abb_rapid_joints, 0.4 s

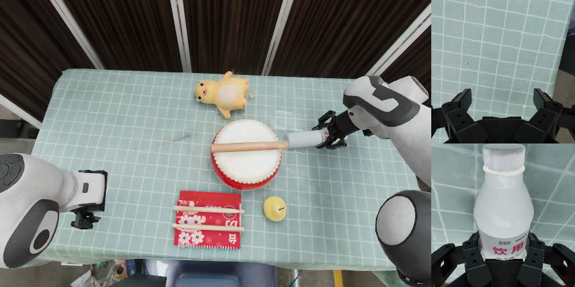R joints -18 48 2 -87 24 118 3, 637 -352 32, -12 44 -89, -98 -20 3, 55. L joints -13 -26 33 -168 24 143 32, 314 331 150, 0 0 -100, -98 -19 0, 85. Camera 262 -3 827, 36 3 -93, 11 -99 1
T_ROB_R: MoveAbsJ [-18.0,48.1,2.2,-87.4,24.1,118.4,2.7], vmax, fine, tool0;
T_ROB_R: g_MoveTo 54.6;
T_ROB_L: MoveAbsJ [-12.9,-26.3,32.9,-167.9,23.7,142.8,32.2], vmax, fine, tool0;
T_ROB_L: g_MoveTo 84.7;

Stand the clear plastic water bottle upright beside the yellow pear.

T_ROB_R: MoveAbsJ [-8.5,40.3,-5.3,-89.0,16.1,112.9,28.9], vmax, fine, tool0;
T_ROB_R: g_MoveTo 15.0;
T_ROB_L: g_MoveTo 84.9;
